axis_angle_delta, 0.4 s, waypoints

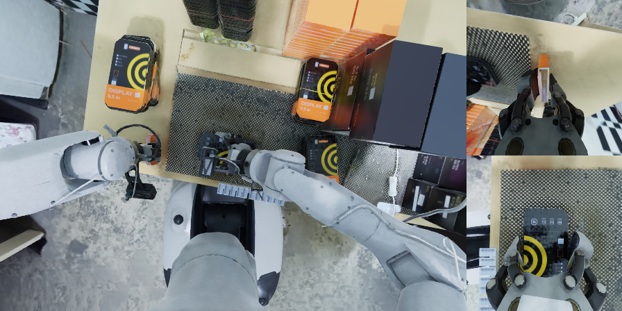R 296 12 15, 15 66 -73, 99 -16 5, 92. L 293 199 28, -1 -12 -99, 3 99 -12, 14. Camera 358 -30 717, -11 0 -99, 2 -100 0

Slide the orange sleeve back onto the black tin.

right position: -0.2 -0.4 2.2; rotation: 0.91 -0.16 0.39 11.5; gripper: 7.5
left position: 0.3 -1.5 1.9; rotation: -1.00 0.01 0.04 17.2; gripper: 1.0
